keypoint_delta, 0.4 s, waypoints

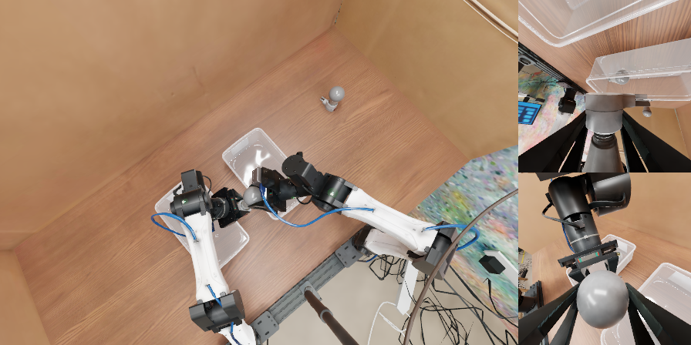R -24 759 117, -86 49 -11, 1 24 97, 58. L -54 830 98, 64 76 13, -32 11 94, 41. Camera 1026, -1 97 24, 100 1 0

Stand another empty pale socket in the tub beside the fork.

R502497500498504537495484458 L499505500511498458485506535
